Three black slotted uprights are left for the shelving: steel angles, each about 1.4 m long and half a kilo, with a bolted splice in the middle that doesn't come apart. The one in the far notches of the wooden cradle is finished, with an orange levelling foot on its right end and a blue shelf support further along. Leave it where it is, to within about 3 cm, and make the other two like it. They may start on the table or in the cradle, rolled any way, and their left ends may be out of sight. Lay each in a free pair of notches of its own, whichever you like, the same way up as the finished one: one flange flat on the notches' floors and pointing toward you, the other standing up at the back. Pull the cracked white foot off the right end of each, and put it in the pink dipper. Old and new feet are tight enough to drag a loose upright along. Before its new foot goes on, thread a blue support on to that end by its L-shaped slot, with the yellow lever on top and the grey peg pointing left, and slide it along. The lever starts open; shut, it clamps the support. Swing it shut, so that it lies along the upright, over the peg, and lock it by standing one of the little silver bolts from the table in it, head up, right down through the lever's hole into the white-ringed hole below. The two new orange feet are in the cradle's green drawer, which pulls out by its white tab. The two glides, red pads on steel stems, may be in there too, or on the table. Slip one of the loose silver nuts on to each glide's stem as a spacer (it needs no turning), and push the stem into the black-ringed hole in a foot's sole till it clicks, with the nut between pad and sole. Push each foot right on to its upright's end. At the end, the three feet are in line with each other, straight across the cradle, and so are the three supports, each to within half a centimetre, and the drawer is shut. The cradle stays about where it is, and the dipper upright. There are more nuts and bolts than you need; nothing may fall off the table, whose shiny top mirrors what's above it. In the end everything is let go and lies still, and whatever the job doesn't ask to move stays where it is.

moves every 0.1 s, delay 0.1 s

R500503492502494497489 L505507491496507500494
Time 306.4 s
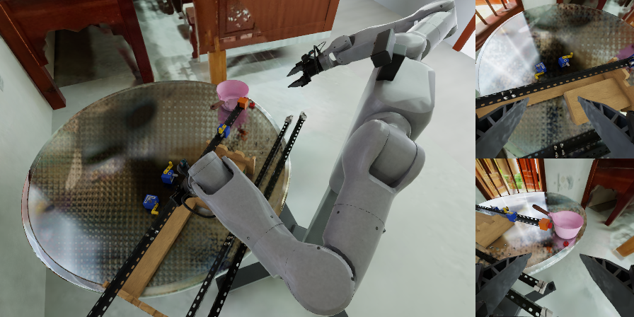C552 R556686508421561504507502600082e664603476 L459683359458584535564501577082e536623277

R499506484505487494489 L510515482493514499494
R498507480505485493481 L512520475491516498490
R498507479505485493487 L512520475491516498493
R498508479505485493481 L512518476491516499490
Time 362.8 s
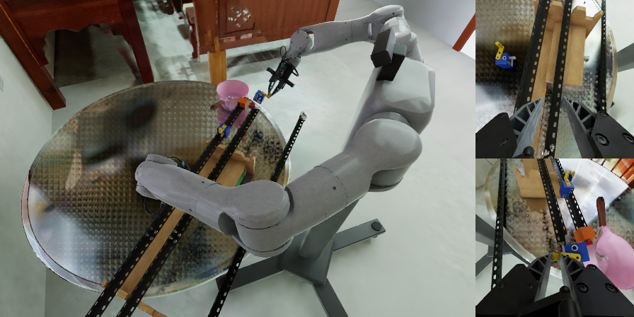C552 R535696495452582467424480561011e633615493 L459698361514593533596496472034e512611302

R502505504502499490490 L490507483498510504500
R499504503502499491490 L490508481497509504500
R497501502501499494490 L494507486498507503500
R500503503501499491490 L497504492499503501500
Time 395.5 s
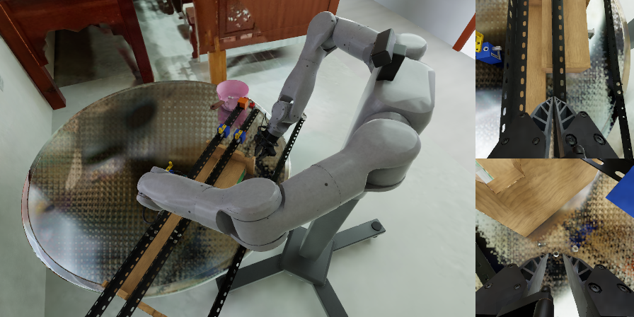C552 R519732432458589484465500594024e578617485 L457710357513595528591500458002e510615306

R499505500
R499503500
hold
hold
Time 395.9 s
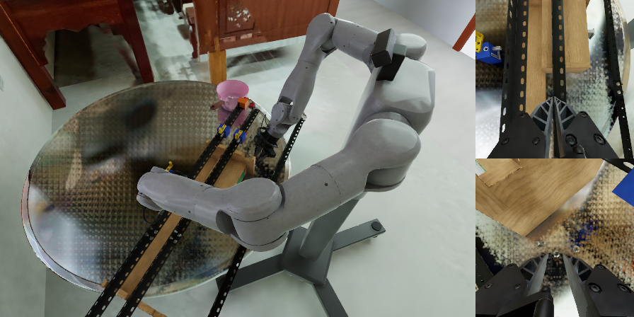C552 R519733431458589484465500594024e578618484 L457710357513595528591500458002e510615306

R499500501500500501476
R499500501500500501476
R501500501500500500489
R501501501500500500490
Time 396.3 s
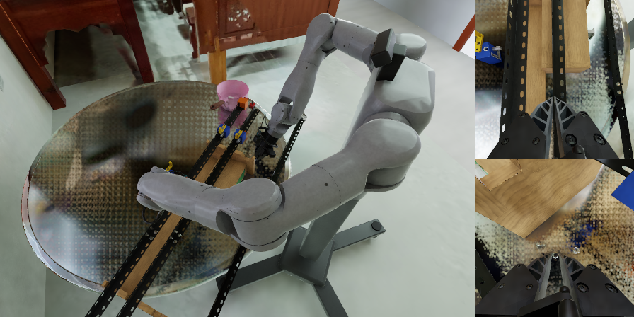C552 R519733431457589484465500594011e578617485 L457710357513595528591500458002e510615306

R501501501500500500490
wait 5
R501486503
R501471504500501500490
R499461517496507503490
R500459530492512504490
R503461542492515503490
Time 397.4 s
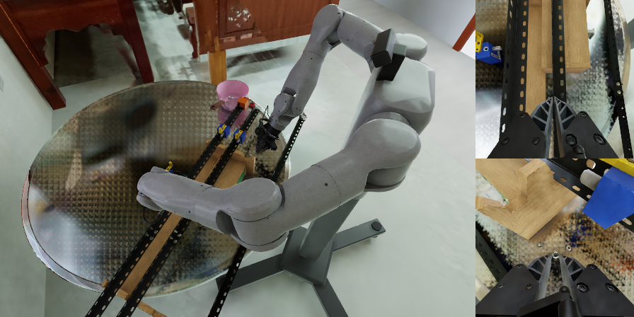C552 R520723435455588483470504595011e585612489 L457710357513595528591500458002e510615306

R504462545493514503490
R505470541496509500490
R505477537498504496490
R504480532499502496490
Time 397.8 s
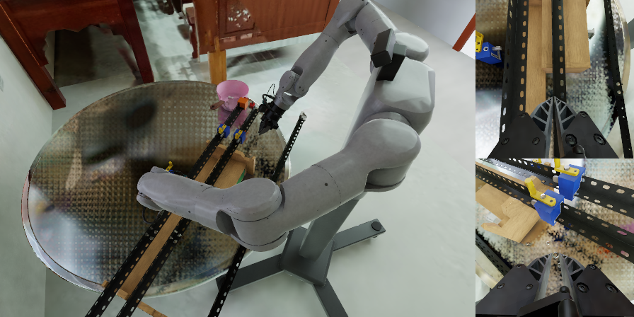C552 R523711451453587482484512598011e603605495 L457710357513595528591500458002e510615306

R503482535502500494490
R506485535503498491490
R503485535503497492490
R502489536503497493490
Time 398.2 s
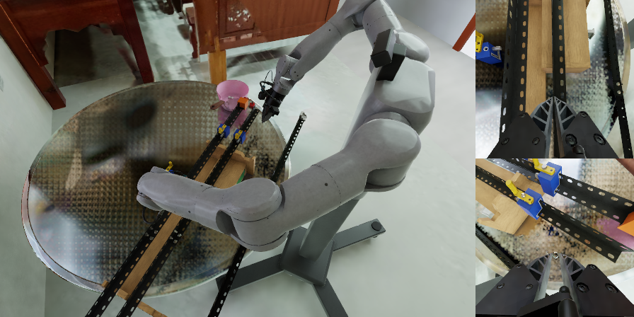C552 R527705464465592482484513598011e609600495 L457710357513595528591500458002e510615306

R502492538504498494490
R502494534503498495490
R500499533503499497490
R498503536503500499490
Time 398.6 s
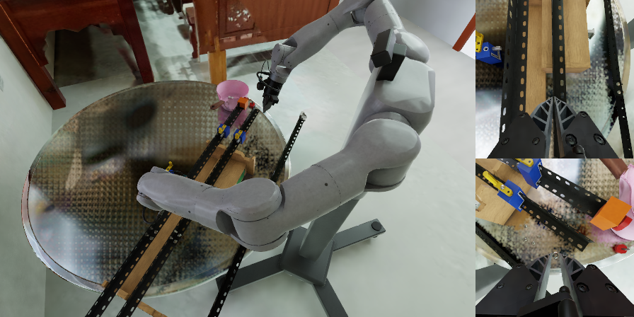C552 R528703478473595485481511598011e609597495 L457710357513595528591500458002e510615306

R498505534
R497509534502502502490
R496512534503503504490
R497514533502503505490
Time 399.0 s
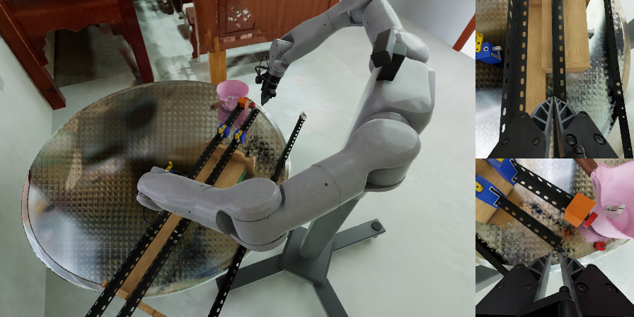C552 R527706492471595488483507598011e608598495 L457710357513595528591500458002e510615306

R498509521501501503490
R499510521501502502490
R495512527501502505490
R496515533502503505490
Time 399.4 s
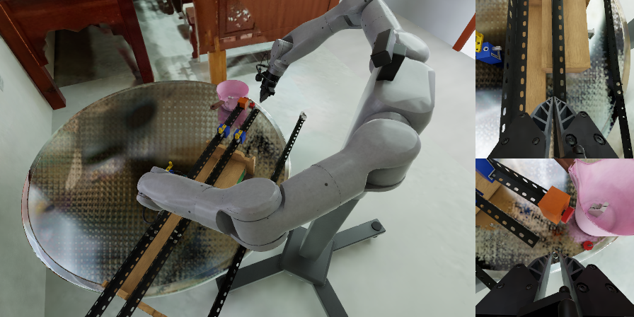C552 R526710503465593490485505599011e607601495 L457710357513595528591500458002e510615306

R498510521501502503490
R496509519501501503490
R494509522501501504490
R496510523501502503490
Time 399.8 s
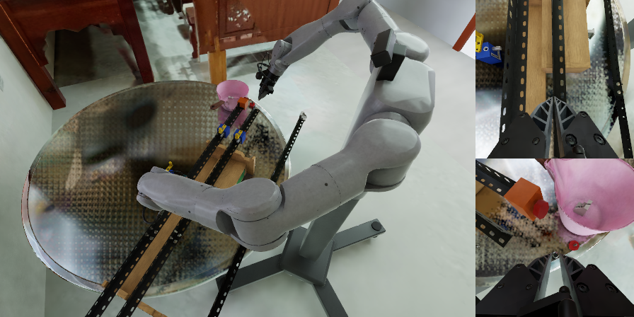C552 R525715513460591493488502599011e604604495 L457710357513595528591500458002e510615306

R496509518501502503490
R496507514501501503490
R497504506
R495504503
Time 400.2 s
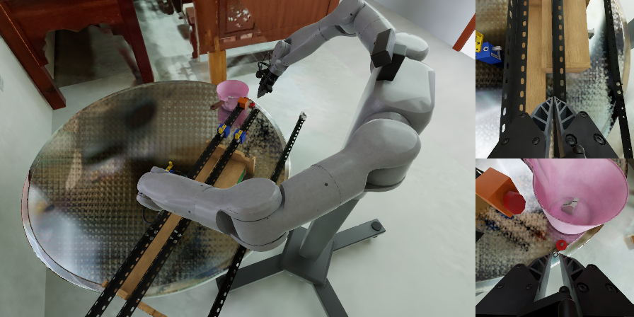C552 R524718520457590495490500599011e602608495 L457710357513595528591500458002e510615306

R493504502
R493505503500500501490
R494504502
R495504501500500501490
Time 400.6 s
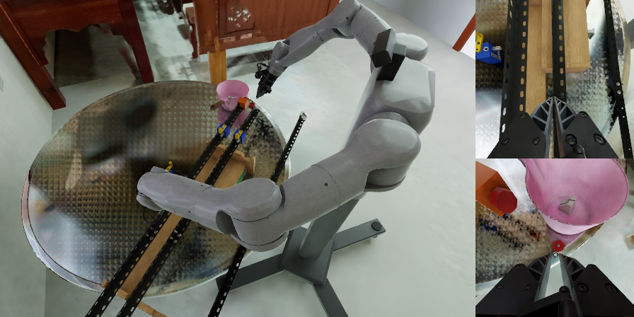C552 R523720522456590495490500600011e599610494 L457710357513595528591500458002e510615306

R494503500
R495503500
R494503500500500502490
R495502500
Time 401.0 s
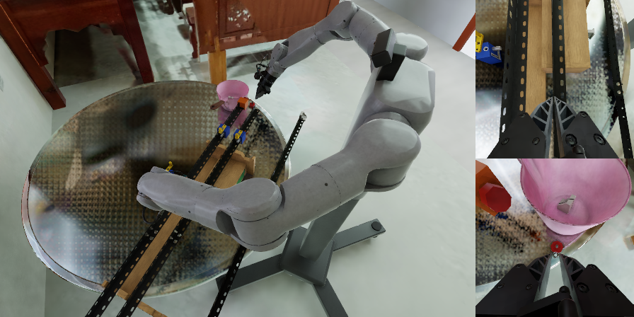C552 R522722523455589496490500600011e598611494 L457710357513595528591500458002e510615306

R497500500
R496498499
R496498499
R496498499
R496498498
R497499498
R497499498
R497499498
R497498498
R497498498
R497499499
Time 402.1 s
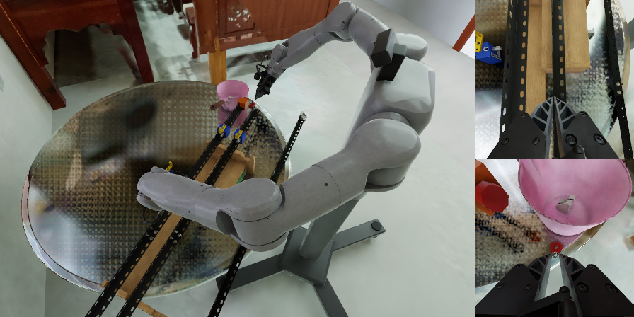C552 R522723523455589496490500600011e598612494 L457710357513595528591500458002e510615306

R497499500
R497499500
R498498499
R498498499
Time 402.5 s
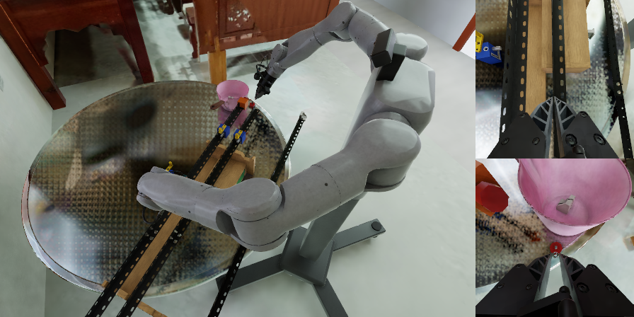C552 R521723523455589496490500600011e597612493 L457710357513595528591500458002e510615306

R498499499
R498499499
R498499499
R498499499
R498499499
R498499499
R498499499
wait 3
R495502500
R491504500
R491506500
R493507500
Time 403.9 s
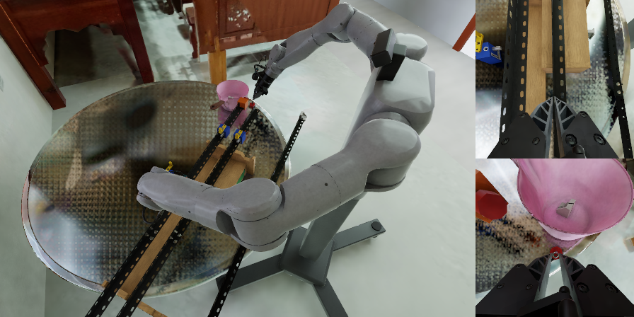C552 R518723523454589496491500600011e595613493 L457710357513595528591500458002e510615306

R497506501
R499506500
R501506501
R501506500
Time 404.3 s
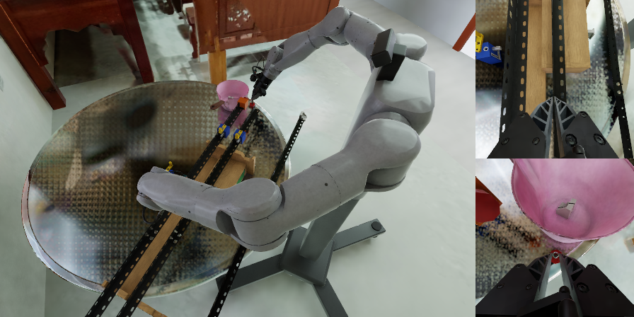C552 R517725523454589496490500600011e593616492 L457710357513595528591500458002e510615306

R502507500
R503509500
R504510499
R502507501
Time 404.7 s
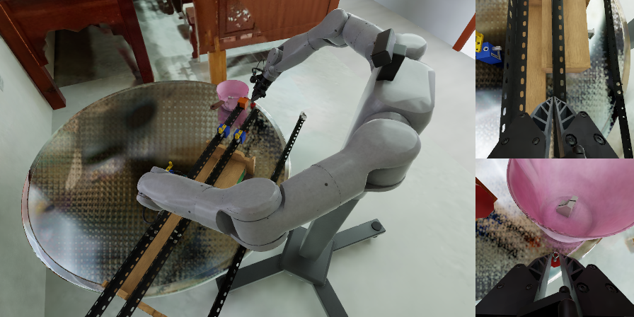C552 R517727523454589496490500600011e592617491 L457710357513595528591500458002e510615306

R501506501
R501506501
R501505500
R501503500
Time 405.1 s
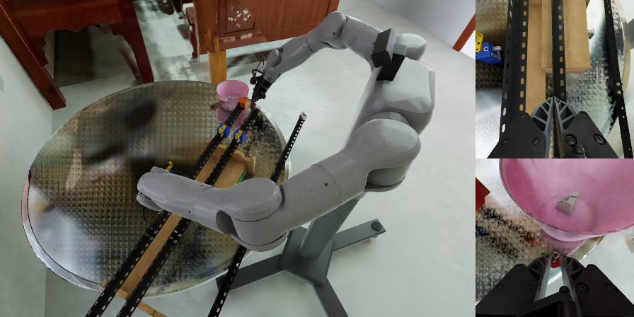C552 R517729523454589496490500600011e591619491 L457710357513595528591500458002e510615306

hold
R501500501500500500514
R501500501500500500514
R501500500500500500511
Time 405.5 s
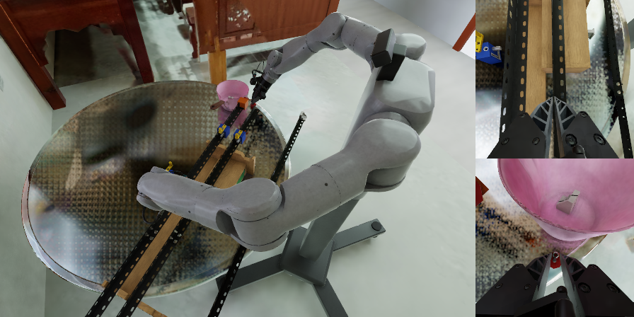C552 R517730523454589496490500600018e591619491 L457710357513595528591500458002e510615306

hold
hold
R501500502
R501500502
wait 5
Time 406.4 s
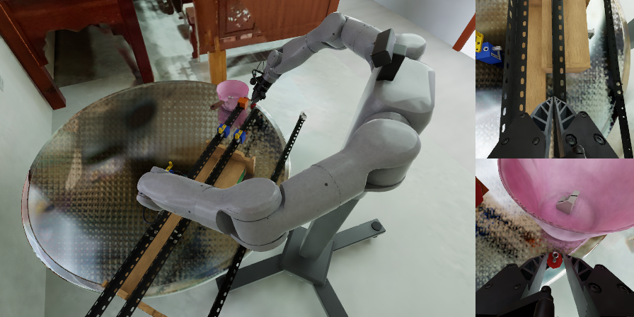C552 R517730523454589496490500600024e591619491 L457710357513595528591500458002e510615306

R500501500500507499500
R500501500500513499500
R499500497499514500500
R500500498499513500500
R500501498500507500500
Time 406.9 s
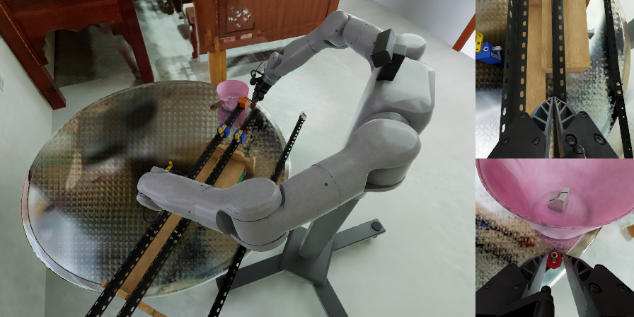C552 R517730524455589504508500600024e593618491 L457710357513595528591500458002e510615306

R500502498
hold
hold
R499500500500501500476
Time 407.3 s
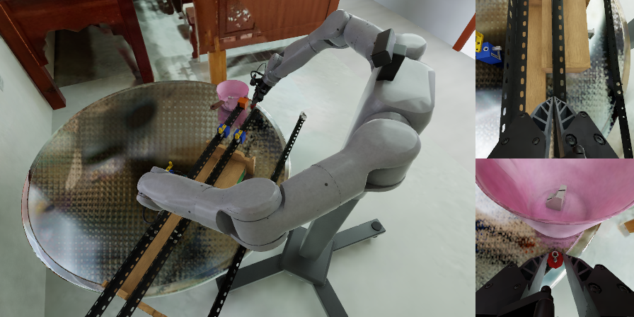C552 R517731523455589505511500599024e593618492 L457710357513595528591500458002e510615306

R499500500500501500476
R500500499499500500489
R500501499499500500490
R500500500500500500490
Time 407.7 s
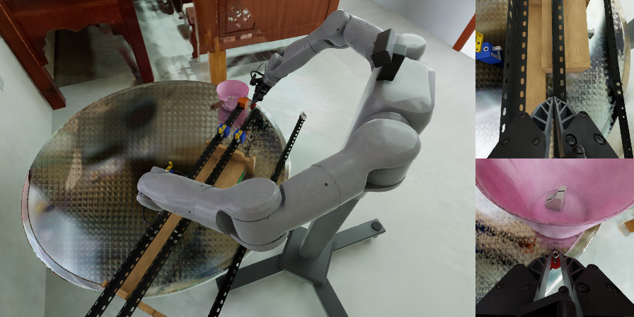C552 R517731523455589505512500599012e593618492 L457710357513595528591500458002e510615306

hold
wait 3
R500497499
R499493500
R500489501
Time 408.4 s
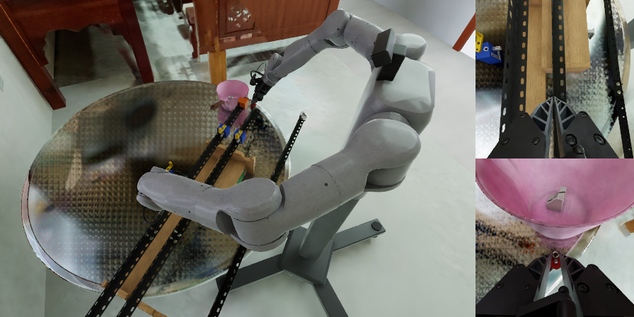C552 R517730523454589505512500599012e594617492 L457710357513595528591500458002e510615306

R501487501
R502487501
R502488501
R504493501
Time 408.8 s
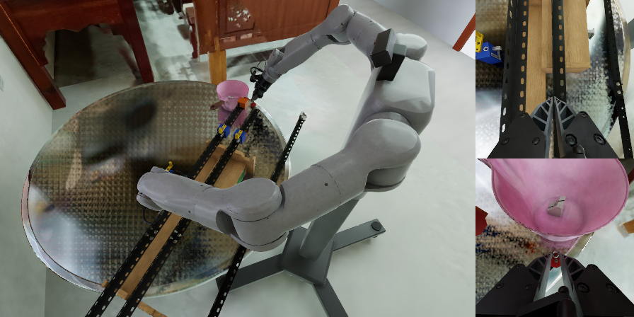C552 R517725523454589505512500599012e596614493 L457710357513595528591500458002e510615306

R505499500
R505502500
R504502500
R505502500
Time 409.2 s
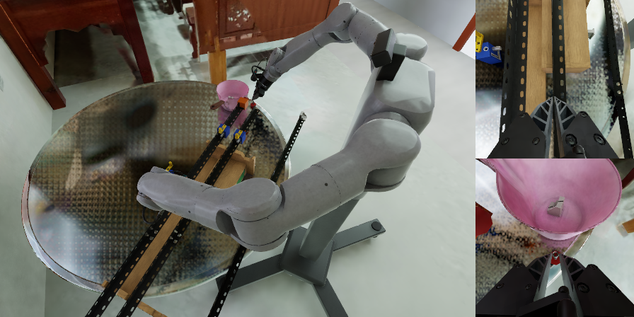C552 R518724523455589505512500599012e597613494 L457710357513595528591500458002e510615306

R505501500
R503501500
hold
hold
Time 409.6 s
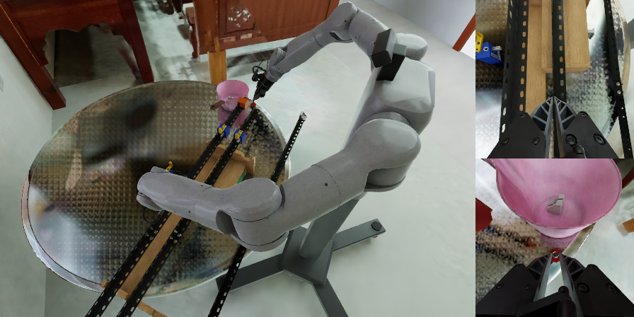C552 R519724523455589505512500599012e598613494 L457710357513595528591500458002e510615306

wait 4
R501502500
R501503500
R500504500
R500503501
R500503500
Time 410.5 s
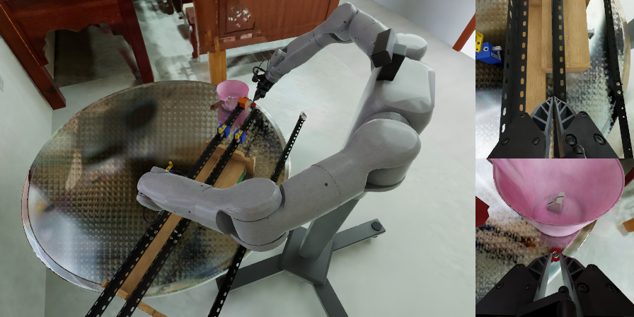C552 R519726523455589505512500599012e598614494 L457710357513595528591500458002e510615306

R499503500
R499503500
hold
hold
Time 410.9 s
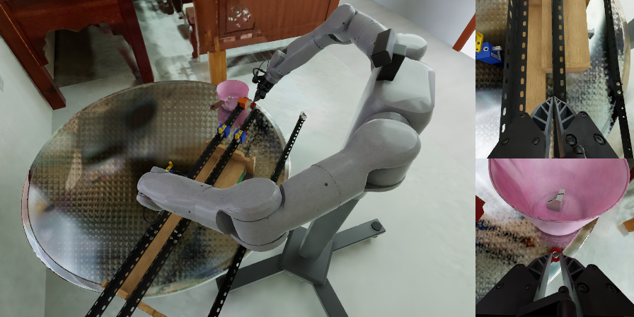C552 R520727523455589505512500599012e597615493 L457710357513595528591500458002e510615306

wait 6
R500502500
R499504500
R500505500
R500505500
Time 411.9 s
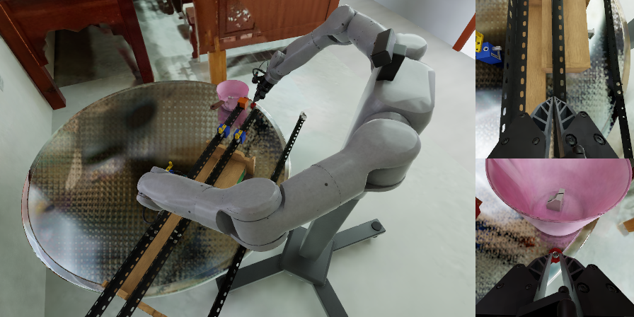C552 R519728523455589505512500599012e597615493 L457710357513595528591500458002e510615306

R500506500
R500506500
R500503499
hold
